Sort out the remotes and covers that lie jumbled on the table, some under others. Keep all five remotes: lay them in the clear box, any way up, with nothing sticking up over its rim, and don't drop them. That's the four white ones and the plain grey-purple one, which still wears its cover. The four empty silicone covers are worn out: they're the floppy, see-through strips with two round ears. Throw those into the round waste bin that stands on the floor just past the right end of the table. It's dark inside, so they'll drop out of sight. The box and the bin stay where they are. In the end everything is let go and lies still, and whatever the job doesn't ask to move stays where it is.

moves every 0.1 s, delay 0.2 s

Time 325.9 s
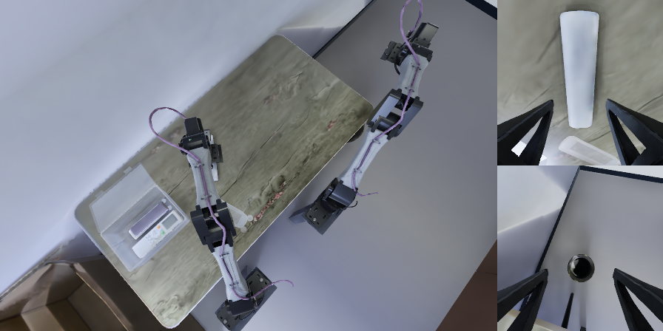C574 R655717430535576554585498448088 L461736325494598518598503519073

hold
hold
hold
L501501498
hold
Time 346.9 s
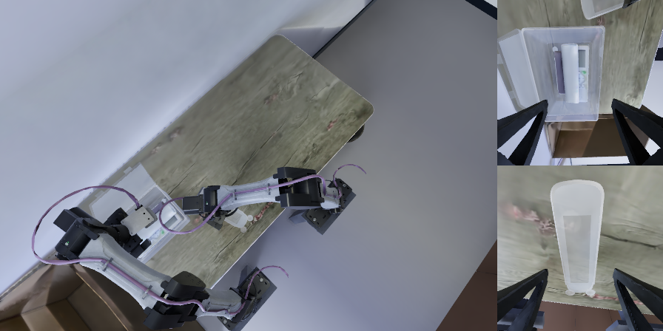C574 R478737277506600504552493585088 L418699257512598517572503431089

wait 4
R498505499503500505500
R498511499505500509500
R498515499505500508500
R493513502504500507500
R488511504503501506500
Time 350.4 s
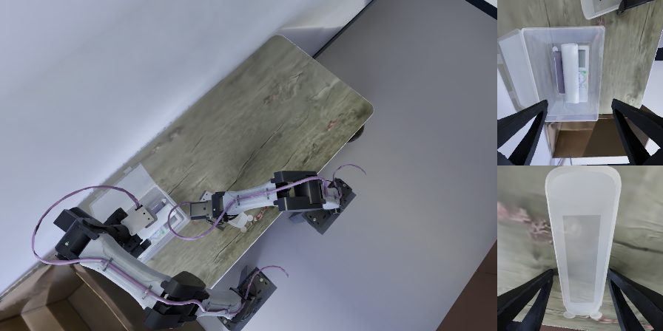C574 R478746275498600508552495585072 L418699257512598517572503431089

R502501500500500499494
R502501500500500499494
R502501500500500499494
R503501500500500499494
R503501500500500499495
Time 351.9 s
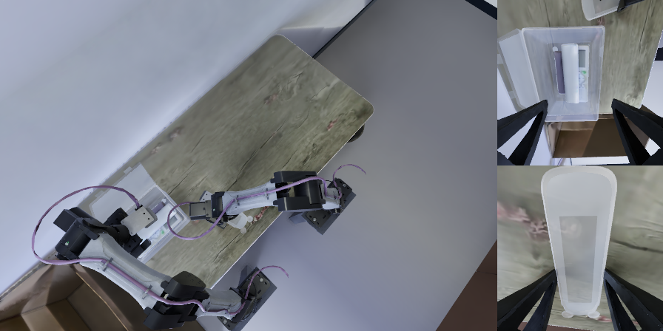C574 R479745275500600508551493585061 L418699257512598517572503431089

R493439499499500505500
R493447499499500506500
R494458499499500507500
R495471499499500506500
R495477499499500506500
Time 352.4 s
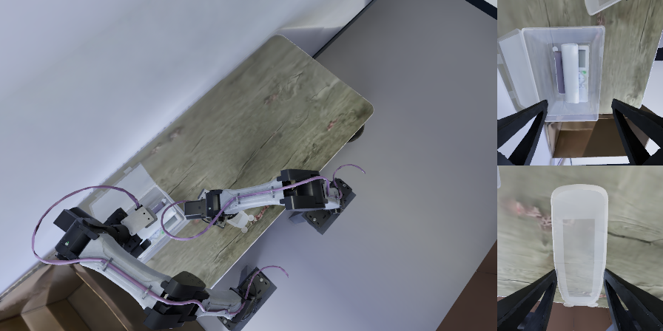C574 R479735276504600509551491585061 L418699257512598517572503431089

R492478499499500507500
R491478498499500508500
R491479498499500507500
R492484498499500506500
R494492499499500504500
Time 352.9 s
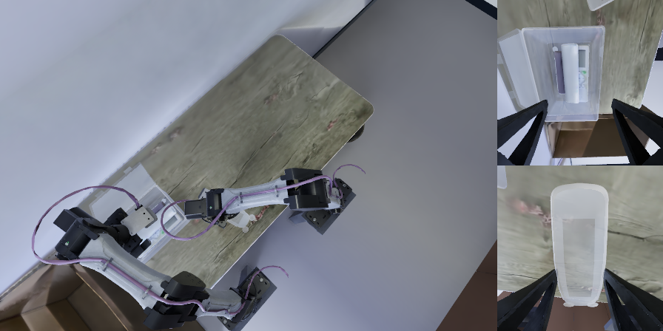C574 R480732276503600509551491585061 L418699257512598517572503431089

R498500499
R499503500
R499503499
R500503499
R501503499
R501503500
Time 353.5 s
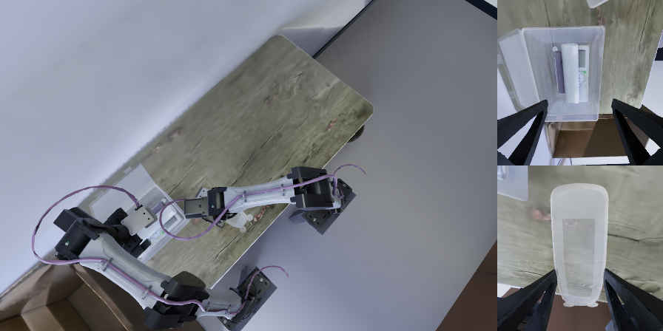C574 R478728276498600508552494585061 L418699257512598517572503431089

R502503500
R502503499
R503503499
R502502500
R501502500
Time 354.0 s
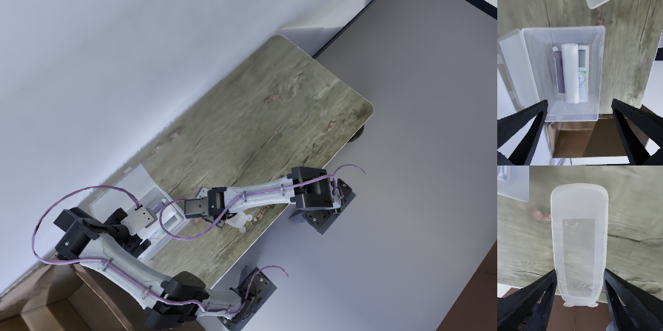C574 R478728275498600508552494585061 L418699257512598517572503431089

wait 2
R499500502
R496500509500502500500
R491500519500504501500
R485499533500507503500
R480499547501509504500
R477499559501511505500
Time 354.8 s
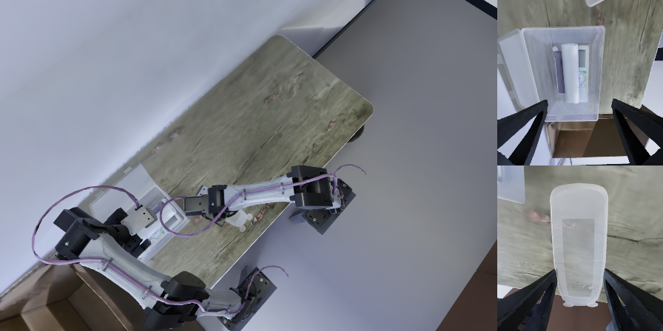C574 R478728278498600507554495584061 L418699257512598517572503431089

R478501571501512505500
R480501583502513506500
R485500594503514507500
R491500603504516508500
R500499612505517508500
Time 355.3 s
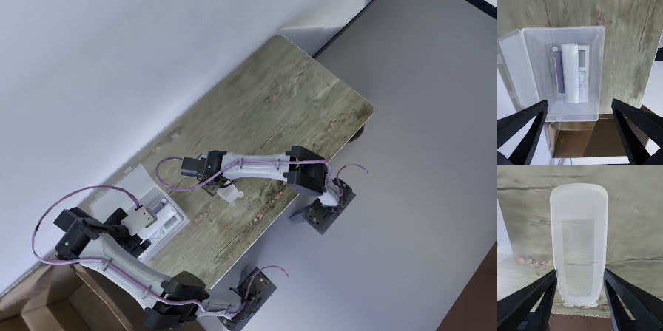C574 R472727306493599509570498572061 L418699257512598517572503431089

R510499620506518508500
R524498627507518508500
R539498631508519508500
R555497632509519507500
R570496631511520506500
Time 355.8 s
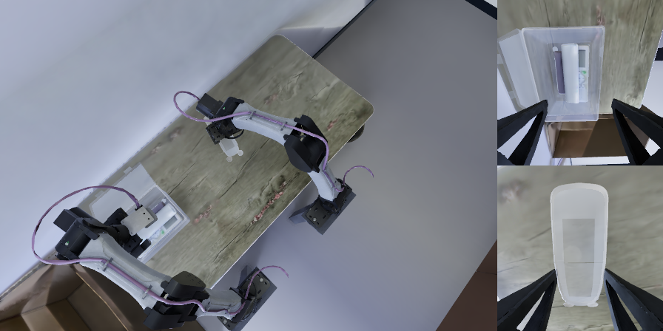C574 R478725354487598518588503547061 L418699257512598517572503431089

R585496626512520505500
R600496618513520503500
R567498577509512502500
R576498571510512501500
R590497569510513500500
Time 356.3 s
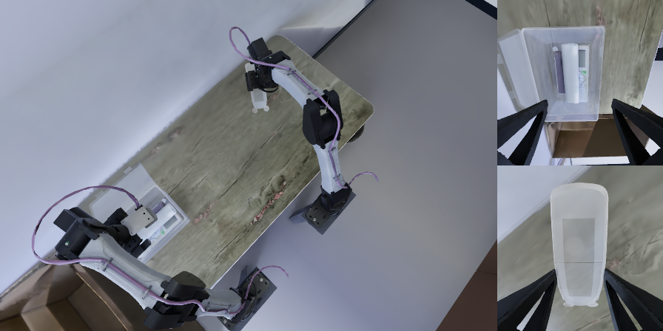C574 R515723405490594534599505514061 L418699257512598517572503431089

R618495575513516499500
R597497558510513499500
R609497549510515498500
R610496540510514497500
R622495536512514496500
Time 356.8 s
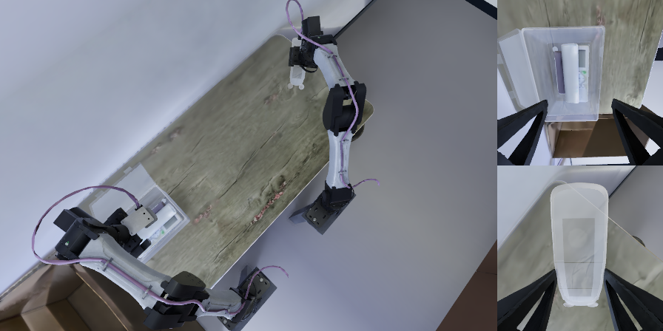C574 R558721429500590545599505490061 L418699257512598517572503431089

R639495527512517494500
R602497518509512495500
R594496511508511494500
R587495507508509494500
R593494503509510493500
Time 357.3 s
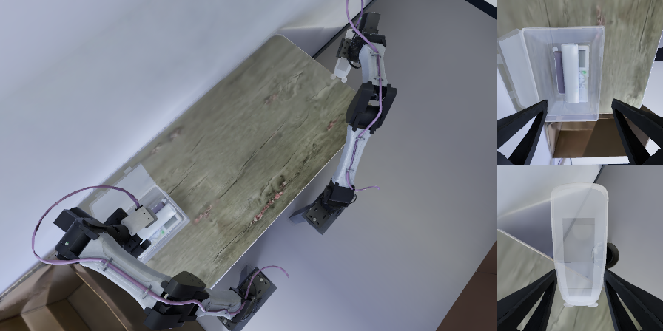C574 R608719436516585551594502466061 L418699257512598517572503431089

R601496494508511493500
R599497488507512493500
R579497490506509494500
R554497496505505494500
R530498503504502495500
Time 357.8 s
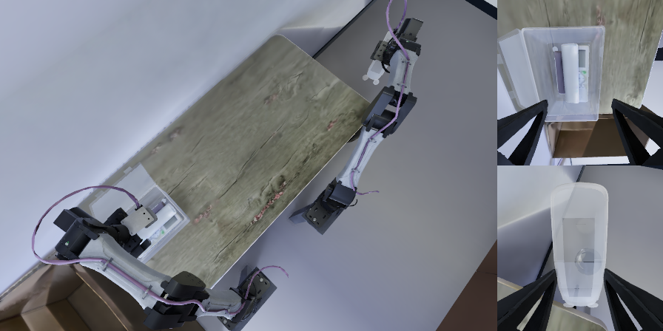C574 R644717431530580552587500451061 L418699257512598517572503431089

R512500508504499496500
R506501510503499497500
R505502509503499497500
R504502509503499498500
R505503508503499498500
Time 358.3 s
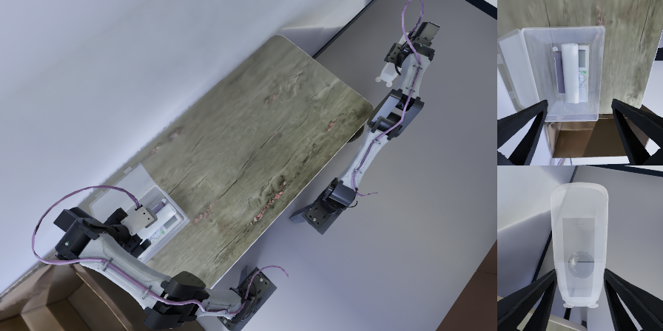C574 R654716428534578552585498447061 L418699257512598517572503431089

R504503508503499498500
R504503507
R502503505
R501502503
hold
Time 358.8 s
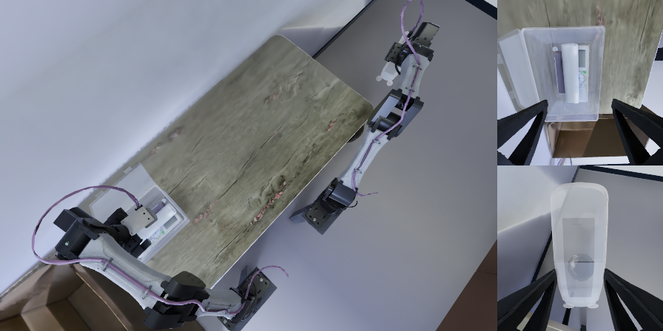C574 R655716430535577554585498448061 L418699257512598517572503431089

R500498501
R500497500
R500498500
hold
R500498500
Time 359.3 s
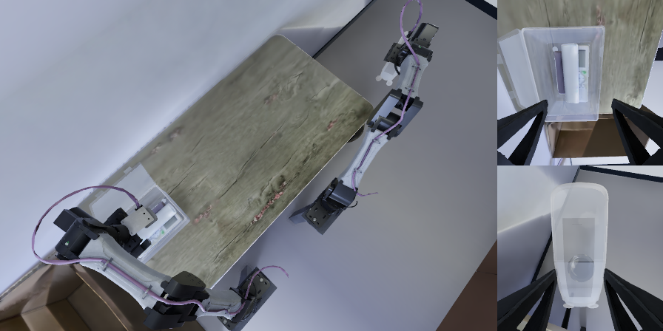C574 R655717430535576554585498448061 L418699257512598517572503431089

R500498500
hold
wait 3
R499501499499500500527
R499501499499500500527
R500501499499500500515
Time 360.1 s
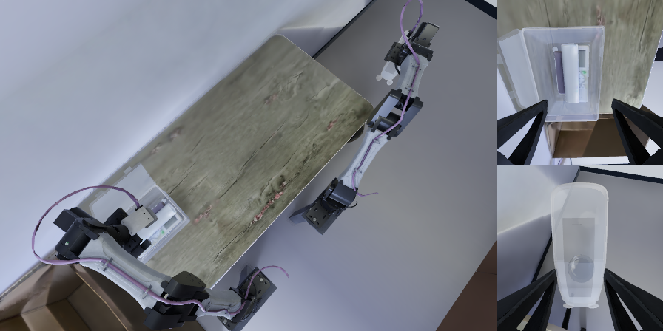C574 R655716431535576555585498448067 L418699257512598517572503431089

R500502498
R500503498
R499504498
R500504498
R500504498
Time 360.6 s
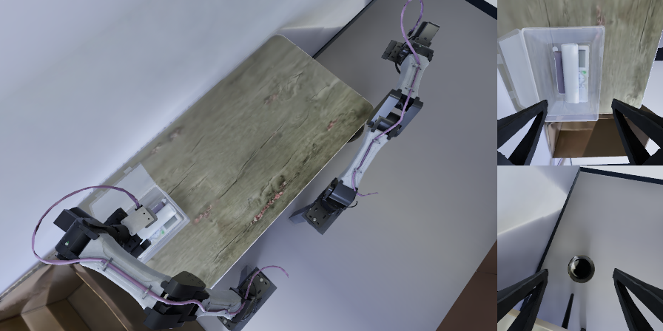C574 R655716431535576555585498448088 L418699257512598517572503431089

R500504498
R499504499
R499503499
hold
hold
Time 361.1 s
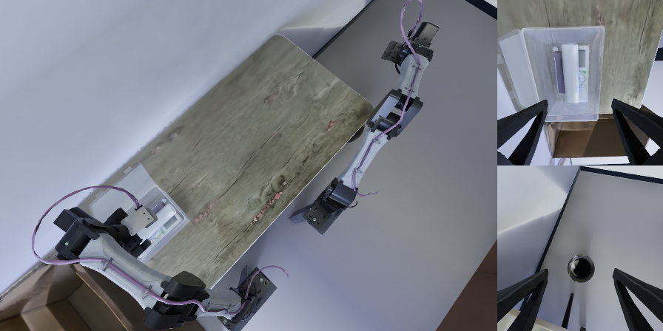C574 R655716431535576555586498448088 L418699257512598517572503431089

hold
hold
hold
hold
hold
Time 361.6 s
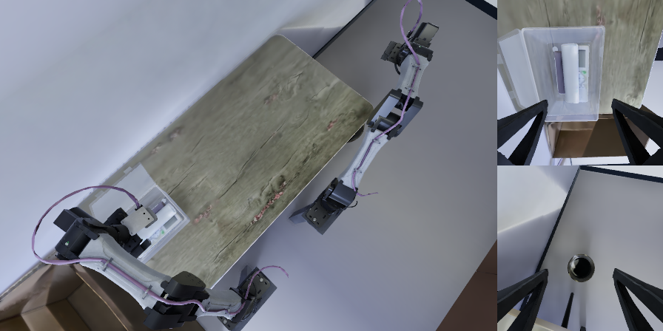C574 R655717430535576555586498448088 L418699257512598517572503431089

hold
hold
hold
hold
hold
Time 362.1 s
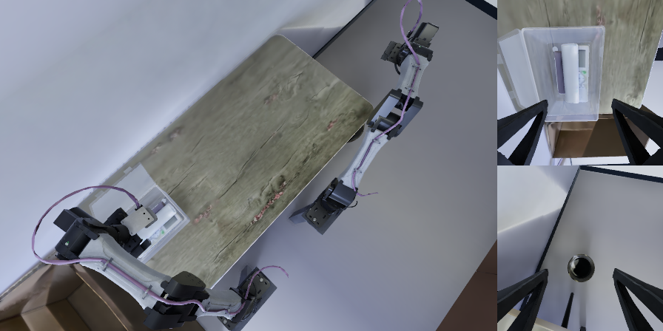C574 R655717430535576554586498448088 L418699257512598517572503431089

hold
hold
hold
hold
hold
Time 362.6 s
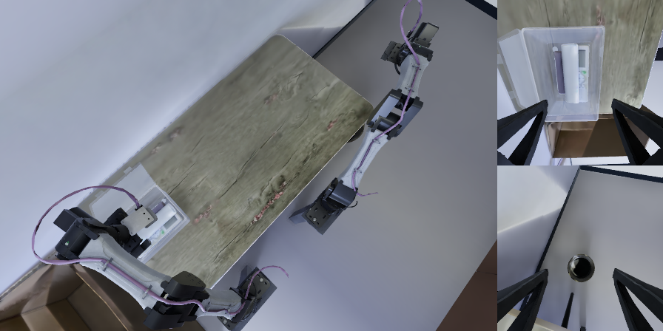C574 R655717430535576554586498448088 L418699257512598517572503431089

done
